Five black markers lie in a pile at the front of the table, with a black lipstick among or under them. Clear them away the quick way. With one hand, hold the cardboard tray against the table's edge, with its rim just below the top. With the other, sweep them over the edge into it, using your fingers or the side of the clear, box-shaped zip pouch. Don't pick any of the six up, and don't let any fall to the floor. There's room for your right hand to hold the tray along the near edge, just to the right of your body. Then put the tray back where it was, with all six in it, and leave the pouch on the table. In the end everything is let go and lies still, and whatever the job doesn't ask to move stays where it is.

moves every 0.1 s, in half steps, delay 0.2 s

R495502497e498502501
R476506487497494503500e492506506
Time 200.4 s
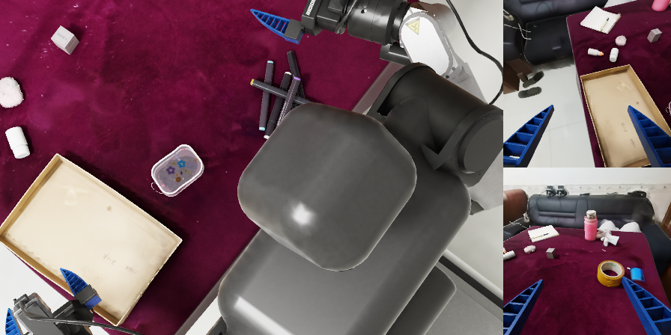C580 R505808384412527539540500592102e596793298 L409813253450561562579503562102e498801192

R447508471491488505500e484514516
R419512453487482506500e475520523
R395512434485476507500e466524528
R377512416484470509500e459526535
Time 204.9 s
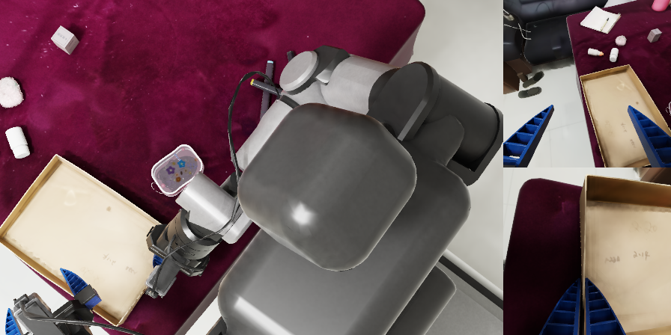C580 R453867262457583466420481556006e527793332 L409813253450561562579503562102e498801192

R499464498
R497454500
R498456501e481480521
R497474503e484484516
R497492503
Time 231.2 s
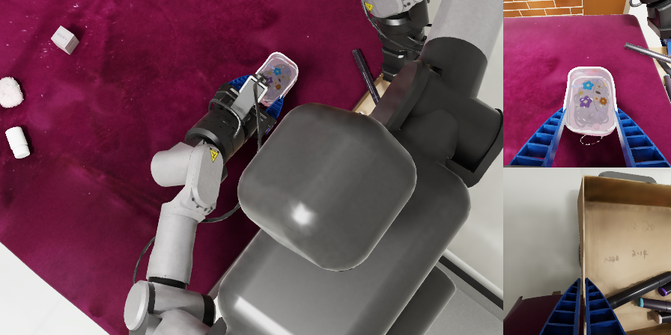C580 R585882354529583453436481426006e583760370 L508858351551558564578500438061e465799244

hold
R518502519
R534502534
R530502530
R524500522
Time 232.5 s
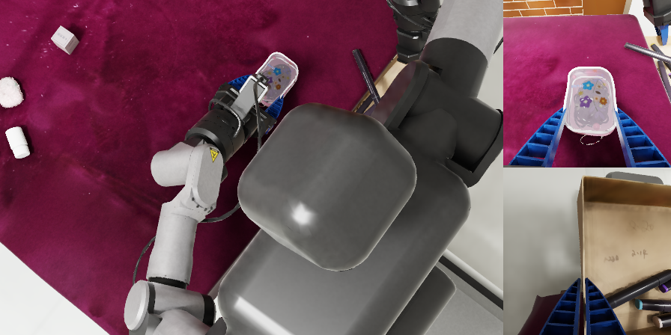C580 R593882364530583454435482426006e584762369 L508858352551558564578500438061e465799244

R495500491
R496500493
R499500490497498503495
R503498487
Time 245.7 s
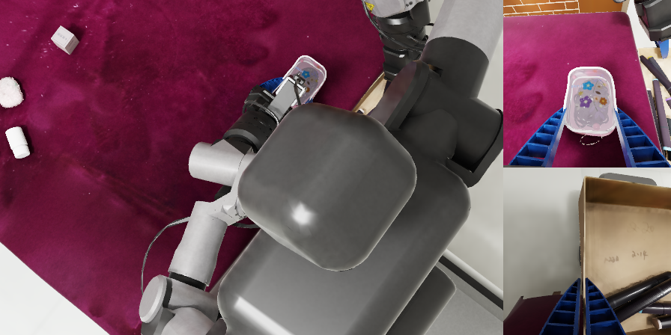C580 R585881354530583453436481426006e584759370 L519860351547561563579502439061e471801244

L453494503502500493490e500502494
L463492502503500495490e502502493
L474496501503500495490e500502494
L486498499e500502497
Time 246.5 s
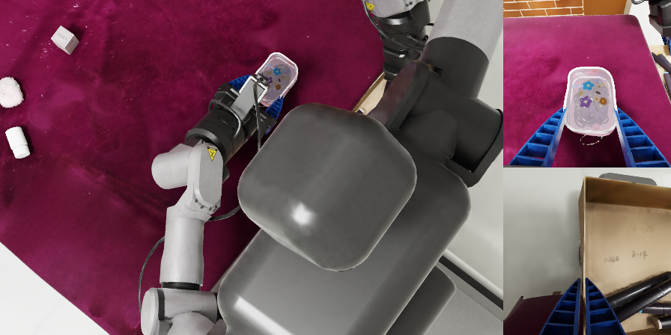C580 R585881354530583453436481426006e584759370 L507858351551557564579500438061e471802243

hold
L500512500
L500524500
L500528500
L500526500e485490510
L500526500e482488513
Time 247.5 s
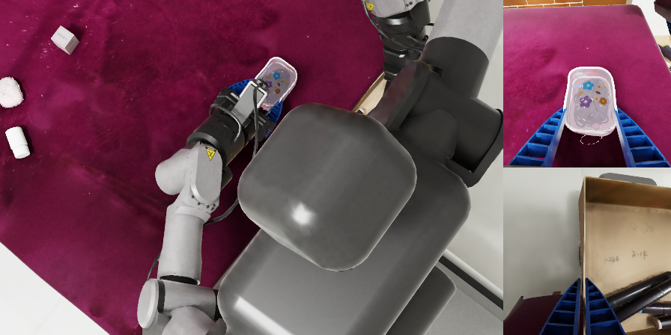C580 R585881354530583453436481426006e584759370 L508866351551557564578500438070e470801245

L498502501
hold
hold
hold
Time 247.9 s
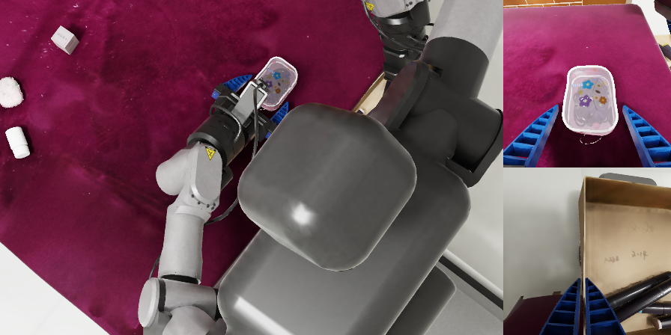C580 R585881354530583453436481426006e584759370 L508867351551557564578500438088e470801245

L496488495
L494478492
L491476486e463490484
L494480487e463488487
L493480488
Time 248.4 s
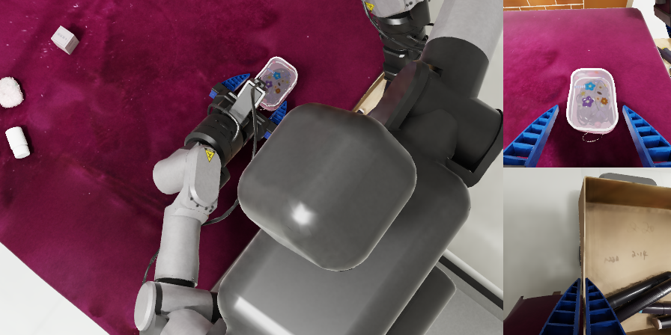C580 R585881354530583453436481426006e584759370 L506863350551557565579499439088e468800243

L494478490
L491476486
L493478488
L495490494e481492495
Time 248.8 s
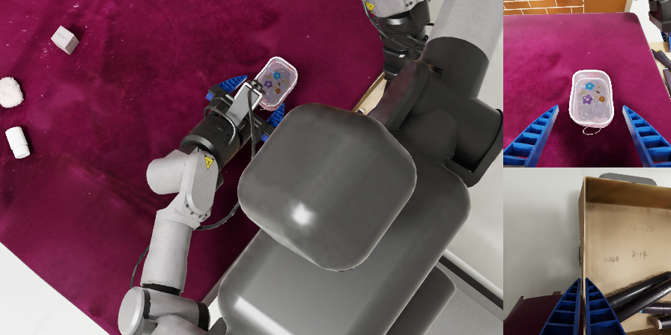C580 R585881354530583453436481426006e584759370 L505858348551557564579500438088e462799241

Le487492500
hold
hold
hold
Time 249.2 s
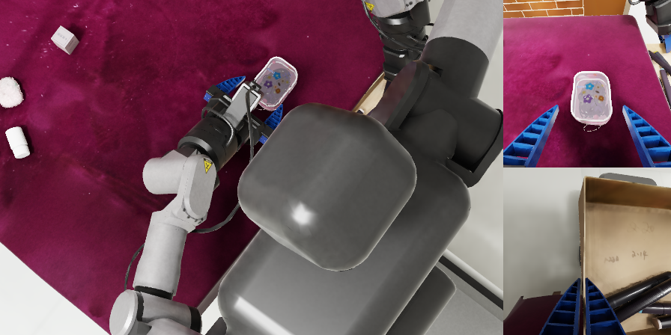C580 R585881354530583453436481426006e584759370 L504856348551557564578500438088e459797240

L488504492497500500500e492496496
L456506479489498499500e471484493
L412504464479494497500e444468487
L375490454472488495500e424450481
L347470446471484493500e411432475
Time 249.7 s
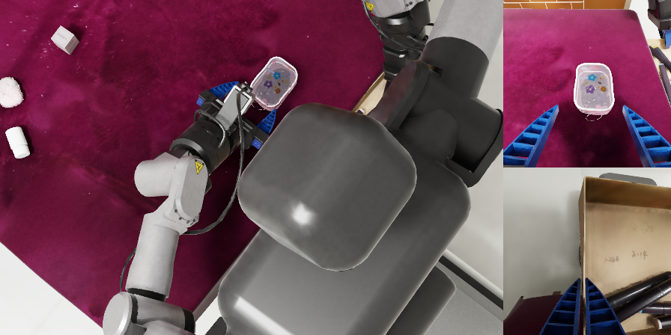C580 R585881354530583453436481426006e584759370 L496858343551561560580493440088e453793238

L336442445471482490500e409416472
L336416445473480489500e416404469
L348390450478478490500e426398465
L369380456484480490500e441402464
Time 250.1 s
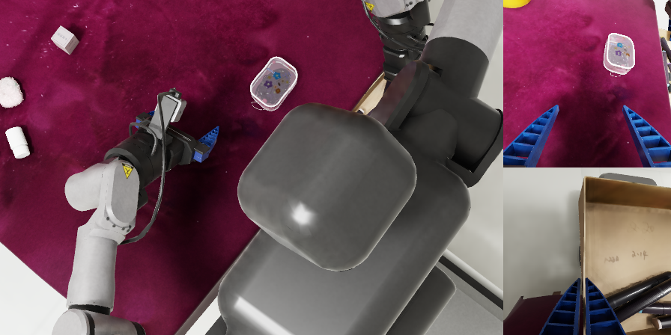C580 R585881354530583453436481426006e584759370 L465847331550570552585473455088e438779232

L400384462488484489500e457414468
L427402472492486491500e471432472
L457438484496492495500e485458482
L485474494e494482492
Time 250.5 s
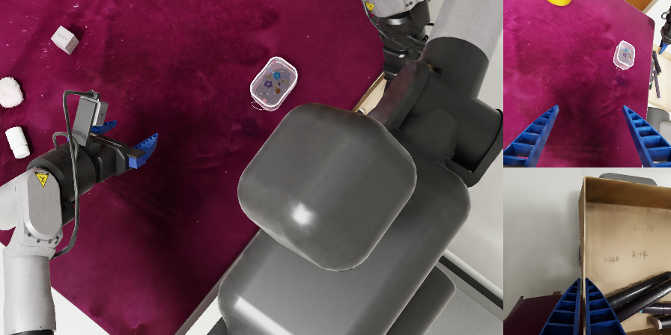C580 R585881354530583453436481426006e584759370 L443825322549571551587462469088e428763226

L499494498
hold
hold
hold
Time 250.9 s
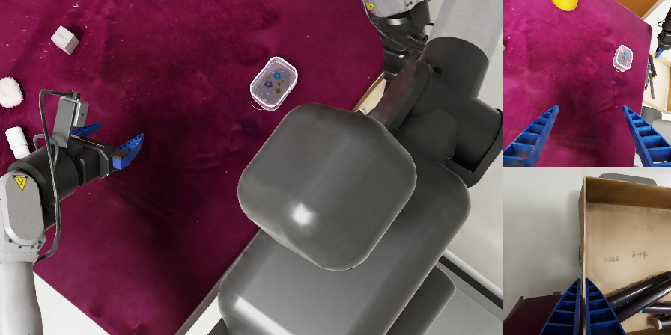C580 R585881354530583453436481426006e585758370 L441822322549571551587462470088e426759225

R505498496
R511496491
R519474489
R524454488
R516422494
R504400499
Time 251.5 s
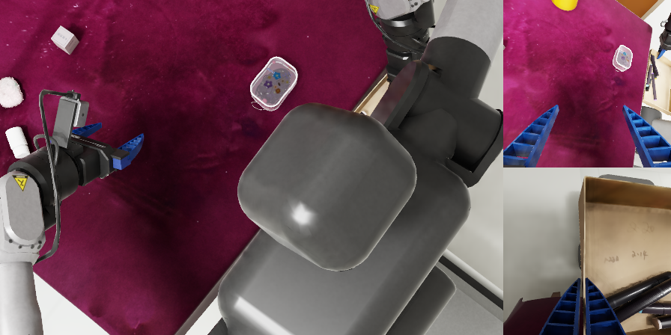C580 R587876352529583453436481426006e587752371 L441822322549571551587462470088e426759225

R482402513
R460414521
R441446526
R432474528
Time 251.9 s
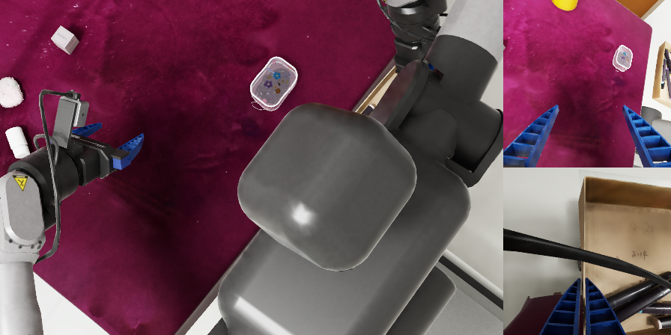C580 R585857353530583452436481426006e589740372 L441822322549571551587462470088e426759225

R430488525
R427492525
R427492525
R426494523
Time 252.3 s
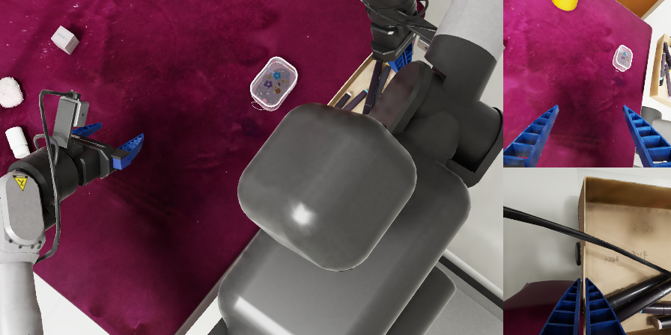C580 R572853357530583453436481426006e586739374 L441822322549571551587462470088e426759225

R453496516
R450498500501504502495
R441496489502508499495
R432496487
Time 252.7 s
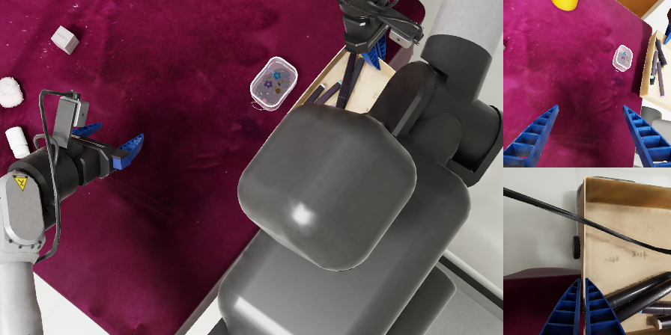C580 R561852360530583453434481427006e581743375 L441822322549571551587462470088e426759225

R440498475501506502495
R441500461501510502495
R440500454498510501495
R461498473498506501495
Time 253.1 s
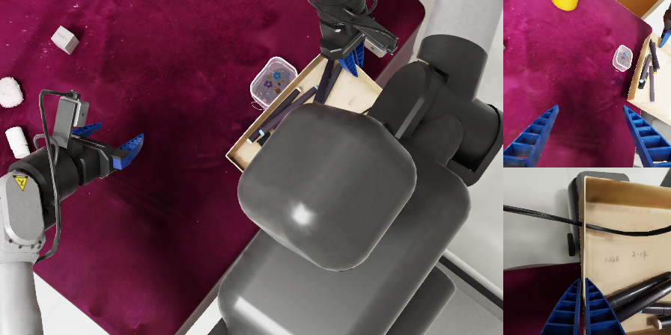C580 R548852354526583451430482431006e577746376 L441822322549571551587462470088e426759225

R460498474500506503495
R449500464501510502495
R437500453500510503495
R461500473498506501495
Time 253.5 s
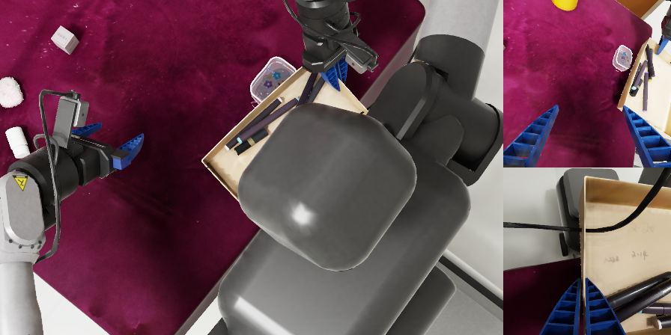C580 R539852347523583450425482436006e574748376 L441822322549571551587462470088e426759225

R461500473500506503495e477504504
R451500463500510500495e471506503
R439498452500510500495
R460498471501506502495
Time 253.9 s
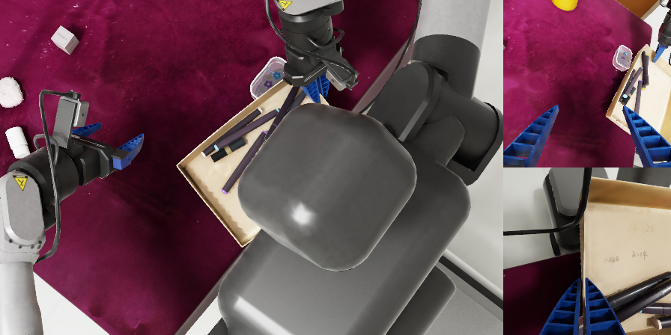C580 R530852340519583448421482442006e569751377 L441822322549571551587462470088e426759225

R463498471500506503495
R452500465500510500495
R440500454500510503495
R460500471500506503495
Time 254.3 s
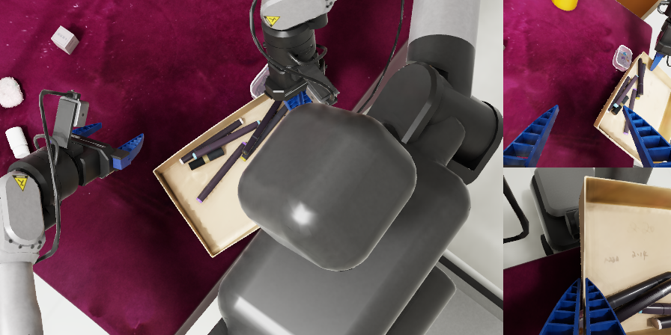C580 R521852333516583447417482448006e564753377 L441822322549571551587462470088e426759225

R463500471500506500495
R451500463500510500495
R439498452500512503495
R461498470501508502495
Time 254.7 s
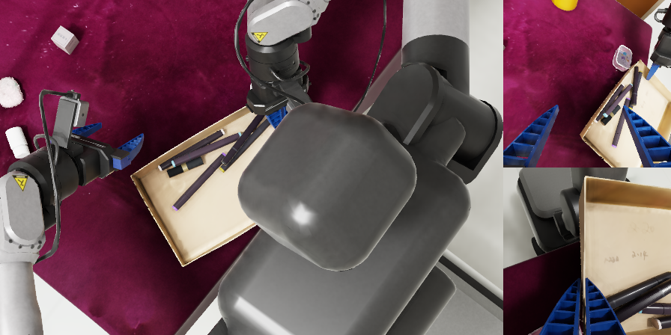C580 R512852325512583446413482453006e559757376 L441822322549571551587462470088e426759225

R463500468500508503495
R454502461500516500495
R443498448498518501495
R465498467500510503495
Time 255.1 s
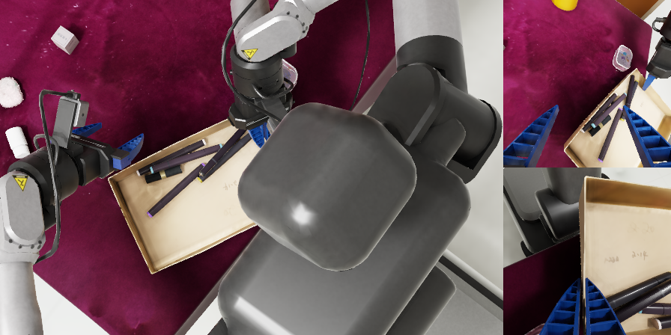C580 R503852318507583445409482462006e554760375 L441822322549571551587462470088e426759225

R466500466500512503495
R454502458501520502495
R445498444500522503495
R468498465498514501495e487520488
